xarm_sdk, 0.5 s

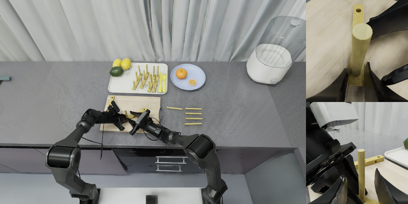R 353 108 81, 55 83 -6, 84 -55 0, 34. L 364 133 34, 37 -60 -71, -86 -52 -1, 18. Camera -137 -38 942, 56 2 -83, 0 -100 -3
right.set_servo_cartesian([353.4, 108.0, 80.7, 177.9, -86.4, 58.9])
right.set_gripper_position(294)
left.set_servo_cartesian([363.5, 132.6, 34.0, -179.2, -44.6, -59.4])
left.set_gripper_position(153)

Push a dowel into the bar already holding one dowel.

right.set_servo_cartesian([340.0, 1.0, 80.1, 136.1, -54.0, 91.3])
right.set_gripper_position(203)
left.set_servo_cartesian([361.8, 131.5, 32.1, -179.2, -44.3, -60.0])
left.set_gripper_position(0)
